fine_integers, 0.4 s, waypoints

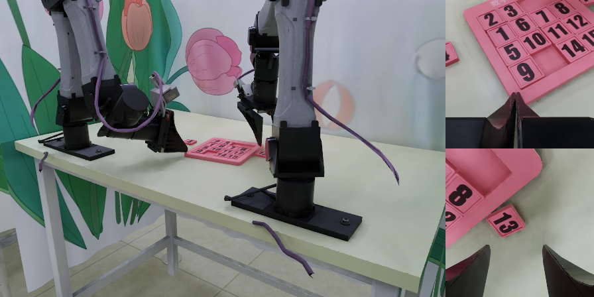R 250 -121 45, 13 13 -98, 85 -52 4, 51. L 121 46 27, 91 -34 -24, -35 -94 -2, 0. Camera -529 -539 295, 78 55 -30, 58 -81 0
24951,-12102,4544,-26851,-15105,-2685,5071,12105,4609,2725,22830,-4388,17954,0

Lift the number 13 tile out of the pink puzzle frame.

24328,-11064,3963,-23224,-19408,-1851,5074,10918,4799,1,23553,-5893,16470,0
